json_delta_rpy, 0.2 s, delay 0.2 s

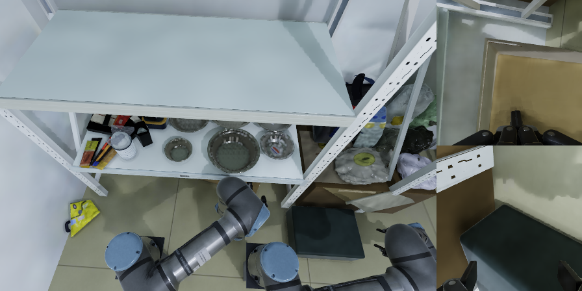R 199 -901 -291, 52 57 -64, -78 1 -63, 87. L 455 -215 -203, 97 -10 -23, -23 -9 -97, 1. Camera -88 -47 1029, 52 2 -85, 6 -100 2

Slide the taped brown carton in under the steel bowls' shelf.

{"right": {"grip": 1.00}, "left": {"position": {"x": 9.4, "y": -6.9, "z": 0.1}, "rotation": {"roll": -0.3, "pitch": -1.1, "yaw": 0.5}, "grip": 0.00}}
